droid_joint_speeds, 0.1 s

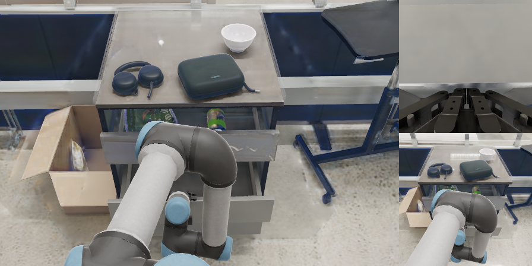R joints -194 11 84 -232 -80 172, 655 23 -387, 75 -1 -66, 2 100 0, 1. Camera -283 -12 829, 72 -3 -69, -4 -100 0

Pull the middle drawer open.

[-0.06, -0.16, 0.61, -0.01, -0.06, -0.14, 1.00]
